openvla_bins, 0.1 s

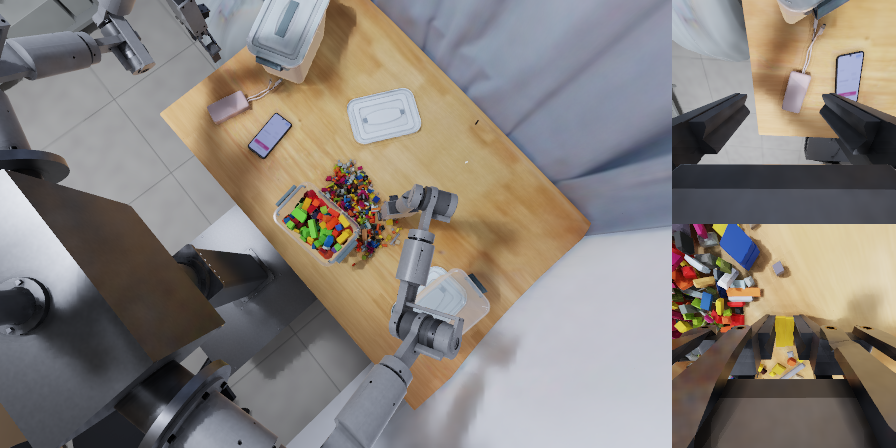R 186 -25 1100, -1 12 99, 99 -11 3, 20. L -373 -506 909, -4 10 99, 67 74 -5, 74. Camera 1100, 1 -13 -99

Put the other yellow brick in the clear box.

129 128 126 128 128 128 14 128 128 128 128 128 128 255
